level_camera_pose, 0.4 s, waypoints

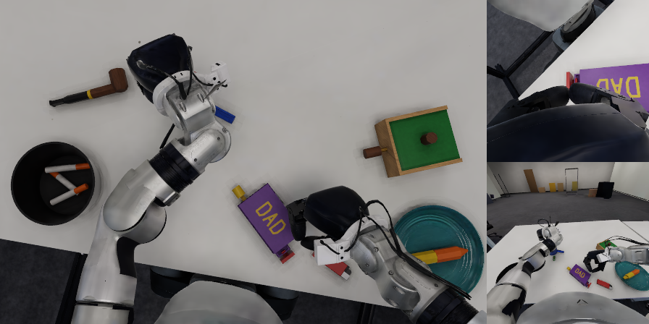R 100 656 -60, -37 75 -55, -58 27 77, 0, tips -18 77 115, -17 93 116, -53 46 56. L -103 634 198, 1 100 -2, -29 3 96, 43, tips 10 59 125, 15 118 123, 51 52 62. Camera 751, 0 99 10, 100 0 0
R525664235463575445442527577000t500500500i500500500m500500500 L474659299501600498471503596043t500500500i500500500m500500500

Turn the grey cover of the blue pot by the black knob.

L474665300499600500472500596040t500499500i500501500
